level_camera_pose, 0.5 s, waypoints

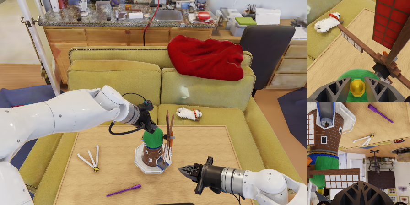R 120 695 394, -79 43 44, -49 0 -87, 0. L 12 667 581, 55 76 35, 54 -1 -84, 16. Camera 979, 1 68 74, 100 -2 0
R530674349421543544451500413000 L503667395555576535554499416016

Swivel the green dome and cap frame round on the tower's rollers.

L503667394540576551580499440012
